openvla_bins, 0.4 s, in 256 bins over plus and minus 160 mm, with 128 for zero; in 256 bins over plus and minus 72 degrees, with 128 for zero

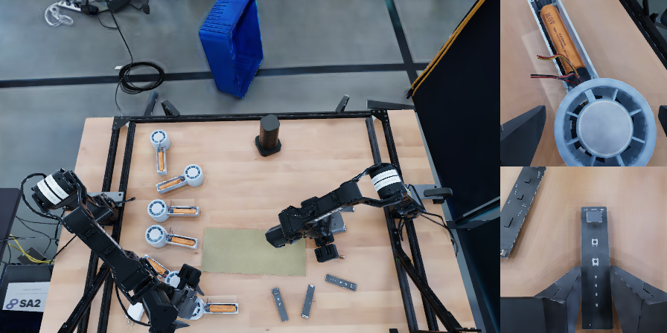R 244 202 1032, 57 24 78, 21 88 -42, 19. L -158 393 912, 52 56 64, -42 83 -37, 80. Camera 1035, 0 -42 -91

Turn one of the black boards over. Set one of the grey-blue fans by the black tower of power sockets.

128 128 128 128 128 128 19 128 128 128 128 128 127 139
